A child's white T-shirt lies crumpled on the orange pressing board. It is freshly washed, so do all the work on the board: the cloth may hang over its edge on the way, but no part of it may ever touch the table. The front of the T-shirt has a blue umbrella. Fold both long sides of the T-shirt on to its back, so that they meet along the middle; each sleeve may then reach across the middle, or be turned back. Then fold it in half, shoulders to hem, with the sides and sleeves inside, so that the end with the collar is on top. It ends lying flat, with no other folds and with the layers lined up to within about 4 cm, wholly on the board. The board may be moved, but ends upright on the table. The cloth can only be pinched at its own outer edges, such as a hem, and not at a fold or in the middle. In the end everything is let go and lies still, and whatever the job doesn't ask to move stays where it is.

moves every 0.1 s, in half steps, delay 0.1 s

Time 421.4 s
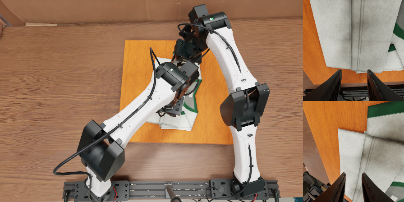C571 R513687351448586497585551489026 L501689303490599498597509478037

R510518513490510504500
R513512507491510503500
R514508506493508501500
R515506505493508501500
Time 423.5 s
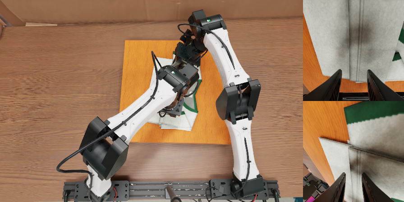C571 R514697352448585490584549479026 L502695305489599499597510477037

R493510501 L489526494
R492508500 L490526496
R499510499501496499492 L490522496
R503512497501496499492 L490518496
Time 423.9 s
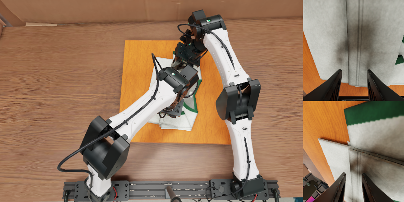C571 R514697353448585490584550479024 L502697305489599499597510476037

R503512497 L490516496
R504510499504494499493 L490516496
R506510497504494496493 L490516496
R503508497504494496485 L490514496497502503462
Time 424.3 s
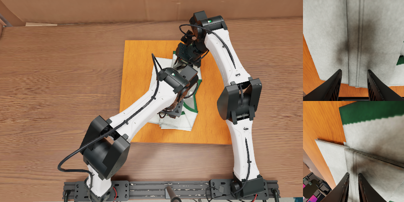C571 R515698352446583489583551478012 L502698305489599499597510476037

R500508497506494494488 L492510497499502501462
R499504501507494496500 L496506498500500500487
R499502501507494496500 L499502499500500500489
R499502501506494494500 L499502499500500500489
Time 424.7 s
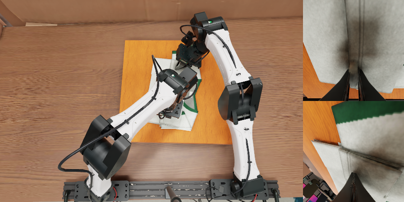C571 R515699352446583489583551478000 L501699304489599498596511475011

R500502500506496494500 L499500499500500500489
R501500501504496496500 L499500499
hold
hold
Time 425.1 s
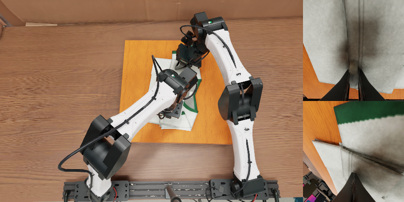C571 R515699352446583489583551480000 L501699304488599498596511475011

hold
hold
hold
hold
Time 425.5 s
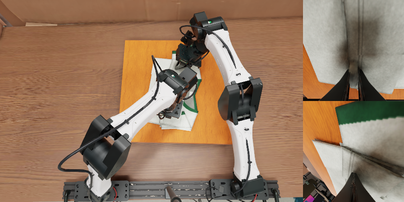C571 R515699353447584490584550481000 L501699304489599498596511475011

hold
hold
hold
hold
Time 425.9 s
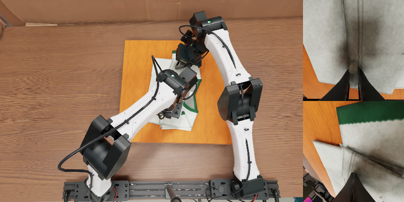C571 R515699353449585491585549482000 L501699304488599498596511475011

R496502498
hold
R497494500500502503500
R497486500503502503500
R497478497
R499472496
R497468497504502493529
R494464500512504486529
